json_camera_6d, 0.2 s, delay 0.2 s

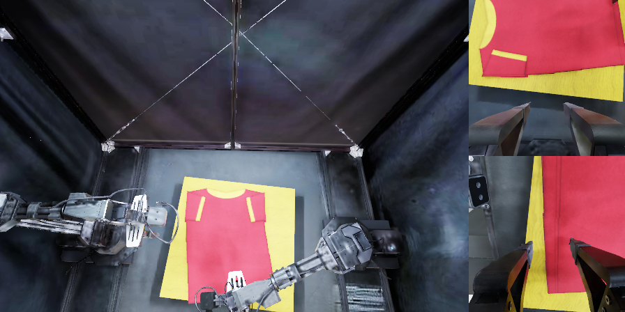R 14 476 900, -2 44 90, -8 -89 44, 40. L -250 231 868, 40 40 82, 0 90 -44, 40. Camera 1137, 2 -44 -90
{"right": {"position": [0.014, 0.476, 0.900], "rotation": [-0.996, 0.068, -0.053, -0.085, -0.894, 0.440], "gripper": 0.040}, "left": {"position": [-0.250, 0.231, 0.868], "rotation": [0.916, -0.178, -0.360, 0.001, 0.897, -0.441], "gripper": 0.040}}

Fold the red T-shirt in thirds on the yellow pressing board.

{"right": {"position": [0.015, 0.482, 0.906], "rotation": [-0.996, 0.071, -0.046, -0.084, -0.897, 0.434], "gripper": 0.040}, "left": {"position": [-0.249, 0.231, 0.868], "rotation": [0.916, -0.177, -0.360, 0.000, 0.897, -0.441], "gripper": 0.040}}
